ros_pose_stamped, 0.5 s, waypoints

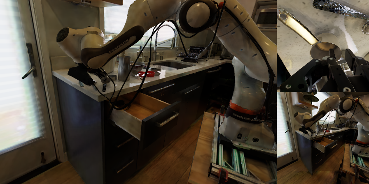R 712 99 47, 9 -73 -68, 98 -5 18, 22. Camera 137 734 294, 43 -83 -36, -87 -48 6
pose: {position: {x: 0.7122, y: 0.0988, z: 0.0475}, orientation: {x: 0.688, y: 0.605, z: -0.224, w: 0.331}}
gripper: {position: 0.0217}

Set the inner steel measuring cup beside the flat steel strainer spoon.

pose: {position: {x: 0.7128, y: 0.0983, z: 0.0516}, orientation: {x: 0.690, y: 0.603, z: -0.226, w: 0.330}}
gripper: {position: 0.0231}
